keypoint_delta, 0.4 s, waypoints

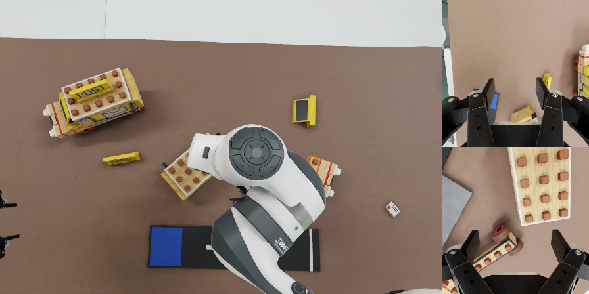R 30 693 61, -7 100 3, -54 -6 84, 87. L -399 585 -59, 1 100 0, -17 0 99, 57. Camera 878, 2 99 15, 100 -2 0

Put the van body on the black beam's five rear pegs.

R419533517532495498501508487 L500500500499500505501500496
